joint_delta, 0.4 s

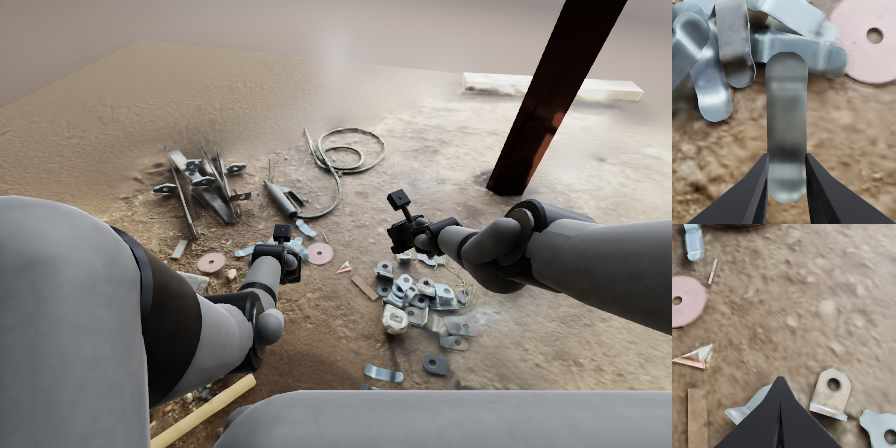R joints -36 -12 24 -15 -37 2 -23, 656 -95 130, 61 34 -71, 49 -87 0, 0. L joints -15 -6 8 -46 -9 31 -6, 595 186 49, 51 -4 -86, -5 -100 1, 23. Torso joints 54. Base. Camera 65 59 779, 70 -1 -72, 0 -100 1

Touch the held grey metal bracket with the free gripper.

R466510506531506500499500 L484473559538463499522477 T483 B500500500
